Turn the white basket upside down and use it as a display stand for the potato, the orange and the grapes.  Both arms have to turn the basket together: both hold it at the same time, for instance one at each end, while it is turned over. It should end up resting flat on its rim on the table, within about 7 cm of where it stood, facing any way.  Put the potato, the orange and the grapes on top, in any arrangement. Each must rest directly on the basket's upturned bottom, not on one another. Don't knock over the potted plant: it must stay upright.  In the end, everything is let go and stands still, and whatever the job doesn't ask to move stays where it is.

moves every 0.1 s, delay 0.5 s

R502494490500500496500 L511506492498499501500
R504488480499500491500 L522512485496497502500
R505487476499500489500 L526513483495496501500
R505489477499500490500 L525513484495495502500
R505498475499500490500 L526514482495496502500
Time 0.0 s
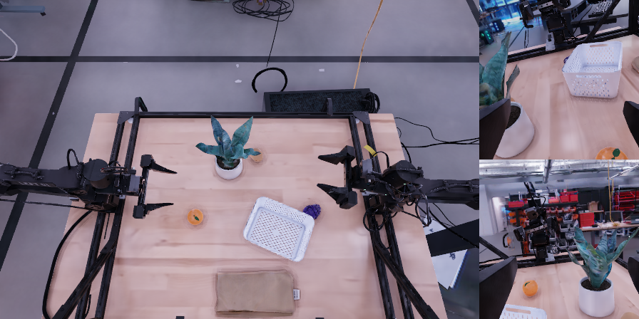C565 R556676323403485518517507598080 L457687314598522497492522403080

R505504474499501489500 L527515482495496502500
R506525472499500484500 L529518481495496503500
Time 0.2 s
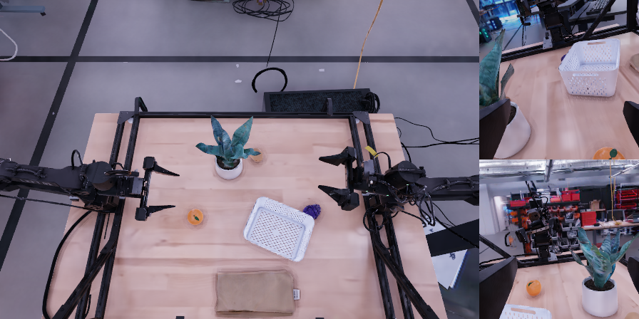C565 R557674319402491517517507598080 L461689311597523497493520402080

R506542471499499480500 L531518479495495504500
R506554474498499478500 L534520477494494504500
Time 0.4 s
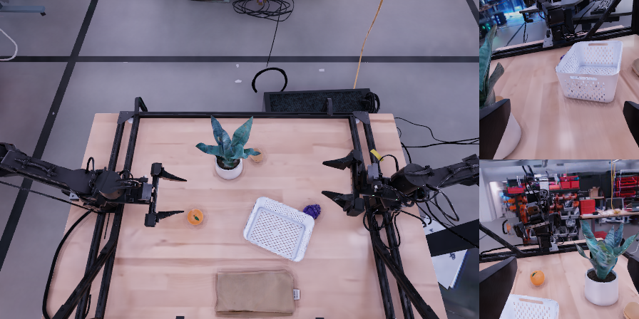C565 R558671315402498517517506598080 L466692308597524499495517402080

R505556478498500478500 L536523476494494504500
R504554480497499479500 L535522476494495504500
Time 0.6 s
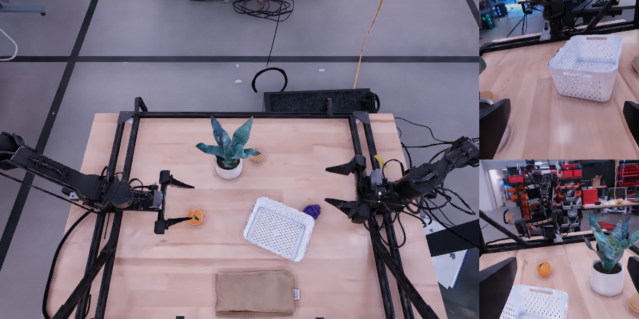C565 R559672309402506518518505598080 L472696304596528502498514401080

R504549481497498481500 L534520477494495504500
R503538485498498485500 L527516482496496503500
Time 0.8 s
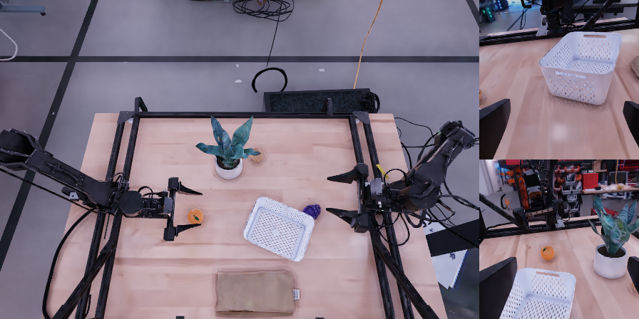C565 R560680304403519517518504598080 L478700300595530504501511401080

R503529489499499489500 L520512487497497502500
R501515494499500494500 L509507494
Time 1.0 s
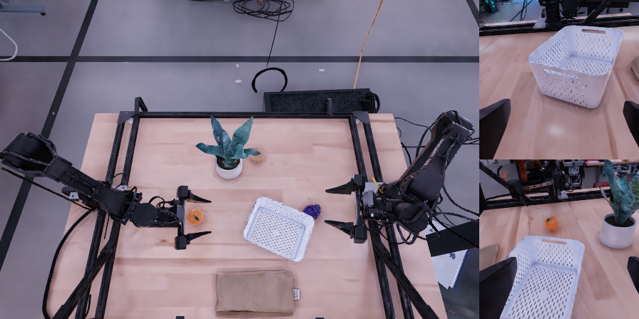C565 R561691299407534516518503598080 L485705295594533507505507400080

R500505498 L503502498
R500500499
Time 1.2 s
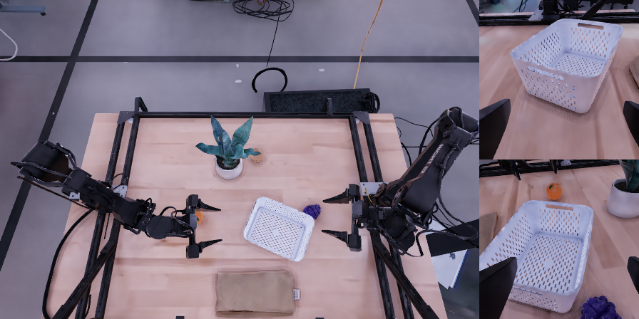C565 R562702295413547515517501599080 L492709290593536508508503400080

hold
hold
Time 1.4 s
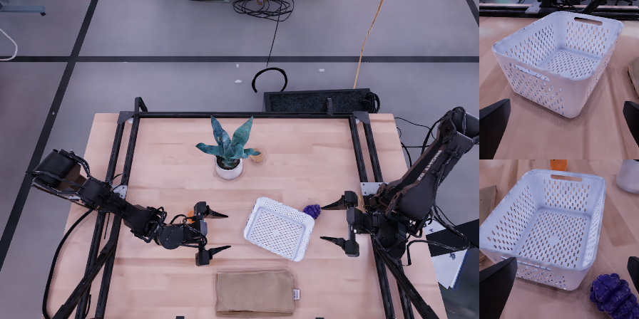C565 R562708293417554513516500599080 L496712287592538510510502401080

hold
hold
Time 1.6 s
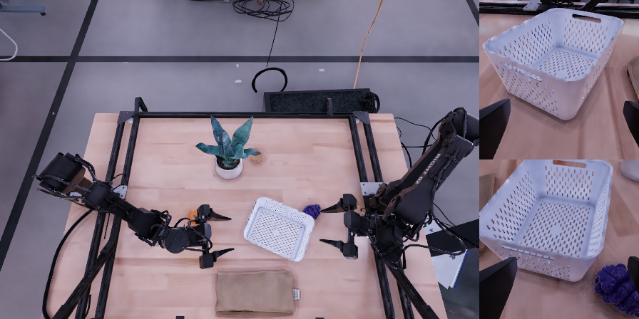C565 R562709293418556514517501599080 L496712287592538510511501401080

R497508502501493496500 L507507502
R494517504502487492500 L514513504
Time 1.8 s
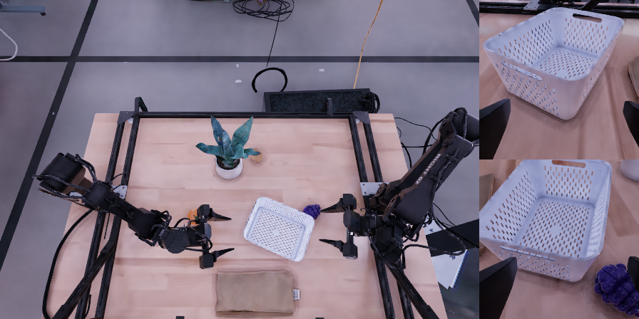C565 R563709292418556513516501599080 L496712287592538510511501401080

R493521504502483490500 L518516504
R493521504501483490500 L518517504
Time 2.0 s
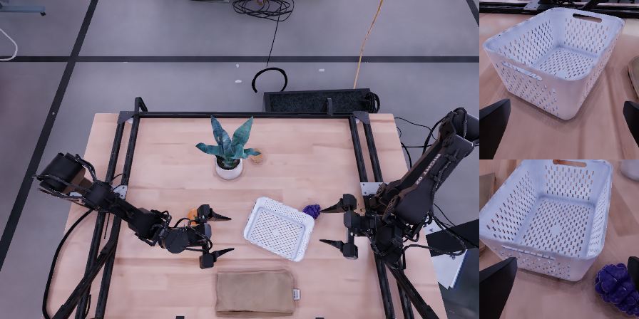C565 R563709292418556513517501599080 L496712287592538510511501401080

R492520504501482491500 L519516503500500499495
R491520503501482491500 L518515504500500499495
R490517502500487494495 L515512503500500500494
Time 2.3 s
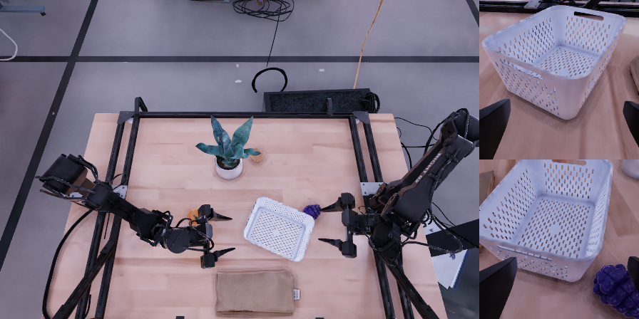C565 R561713293421560507508498600080 L499715288592538511511501401080

R489515500500491496495 L513509502
R490510498500496498493 L510505501
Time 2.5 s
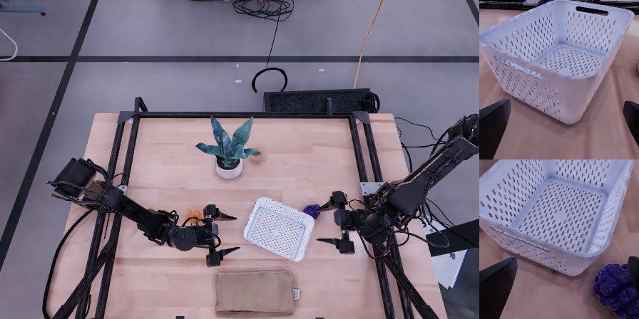C565 R560717294425566499498499600080 L502719288592539510511501401080

R492506498 L507504501
R496503499500500500490 L504502501500500500495
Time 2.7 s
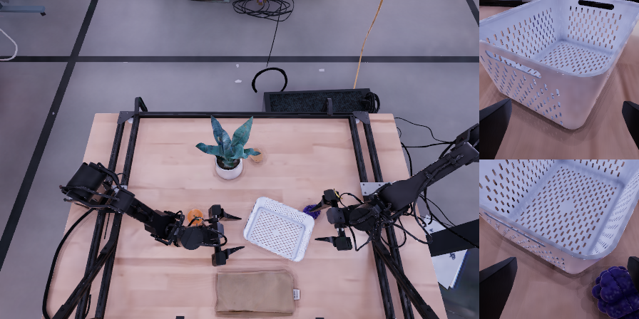C565 R558721295430571490485499599080 L506722289592538510511501401076

R498501499499500500490 L502501500500500500495
R500501500500500500490 L500500499500500500490
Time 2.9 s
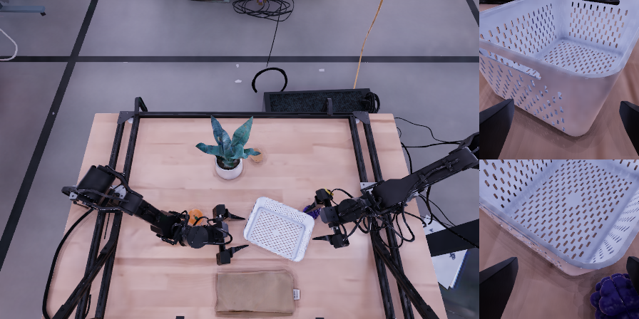C565 R556724295433573486479500598076 L509724290592538511511500401073

R500500500500500500490 L500500500500500500490
R500500500500500500490 L500500500500500500490
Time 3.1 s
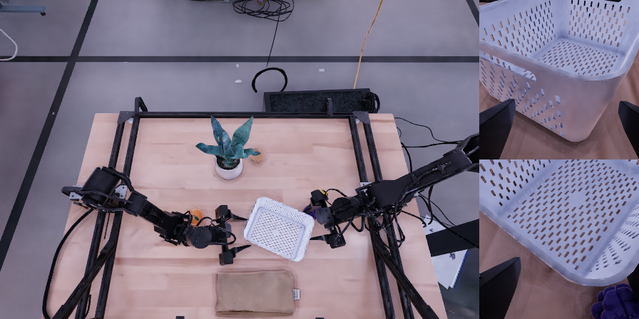C565 R555725295434574485477500597074 L510725290592539510511501401073

R500500500500500500490 L501500500500500500490
R500500500500500500495 L501499499500500500495
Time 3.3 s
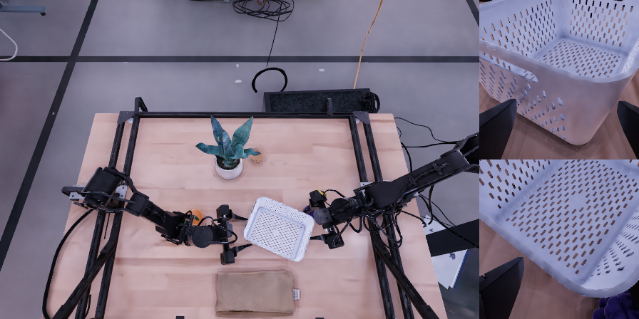C565 R554725295434573485477500597065 L510725290592538511511500401069

R500500501500500500495 L500499499500500500495
R499499500500500500495 L500500500500500500495
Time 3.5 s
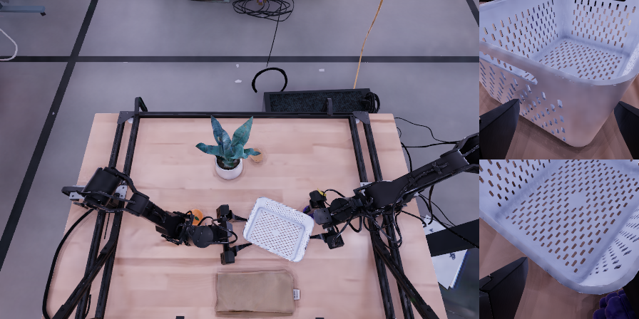C565 R554726294434574484477500597063 L510725290592538511511501401065

R500500500500500500505 L501499500500500499505
hold
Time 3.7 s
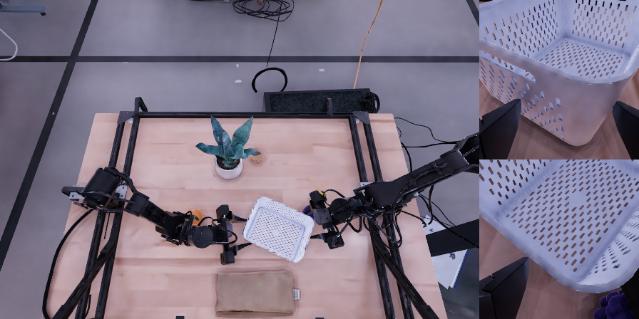C565 R555726294434574484477500597061 L510725290592539511512501401064

hold
hold
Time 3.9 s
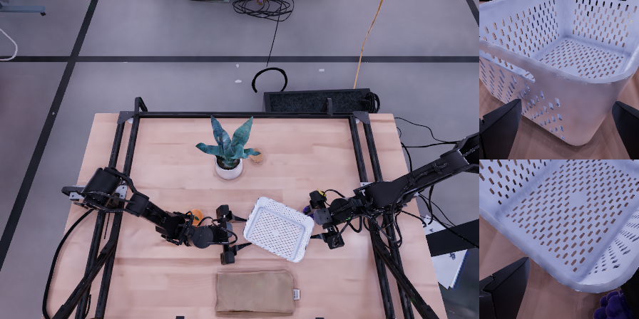C565 R555726294434574484477500597061 L510725290592539511512501401063

hold
R500492500 L500492500
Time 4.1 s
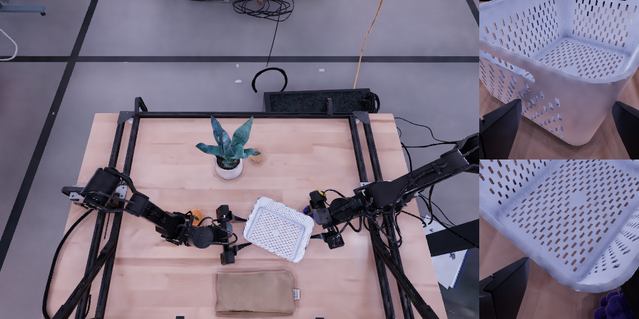C565 R555726294435574484477500597061 L510725290592539511512501401063

R500484500 L500484500
R499476500509500504500 L499476500510500499500
